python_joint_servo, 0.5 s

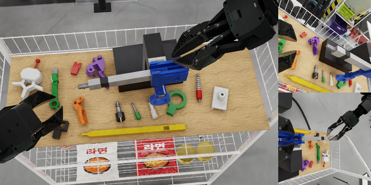R joints -73 -37 74 -69 -40 18 71, 555 -62 252, -8 77 -63, 100 7 -4, 11. L joints -7 50 -21 -124 5 45 -29, 522 197 144, 66 -42 -63, -74 -50 -44, 20. Camera 239 38 774, 43 -3 -90, -8 -100 0
right.servo_j([-1.280, -0.642, 1.291, -1.200, -0.702, 0.319, 1.238])
right.gripper.move(0.011)
left.servo_j([-0.117, 0.876, -0.365, -2.171, 0.093, 0.792, -0.510])
left.gripper.move(0.020)

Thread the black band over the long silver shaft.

left.servo_j([0.203, 0.650, -0.151, -2.198, 0.174, 0.777, -0.258])
left.gripper.move(0.021)
